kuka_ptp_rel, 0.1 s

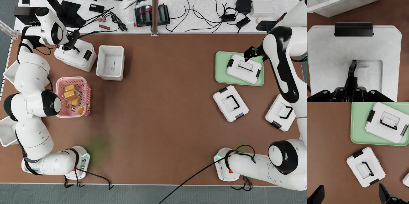R joints -6 0 7 -89 -1 85 2, 528 -516 477, -7 -1 -100, 0 -100 1, 89. L joints -3 42 6 -70 -4 111 115, 743 556 192, -3 0 -100, -93 36 3, 8. Camera 142 -3 1302, 19 0 -98, 1 -100 0

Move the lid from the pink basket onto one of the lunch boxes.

L: PTP_REL {A1 0.07, A2 0.22, A3 -0.02, A4 -0.05, A5 -0.05, A6 0.20, A7 0.13}
L: GRIP(0.0)
